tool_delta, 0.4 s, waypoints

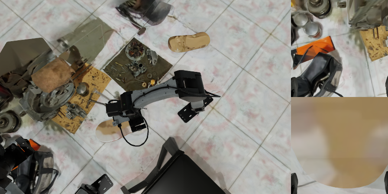R -45 989 153, 9 98 -19, -32 21 92, 98. L -462 732 5, -31 87 38, 78 1 62, 98. Camera 1036, 0 96 27, 100 0 0

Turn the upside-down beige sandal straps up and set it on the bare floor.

R504503512501500501500
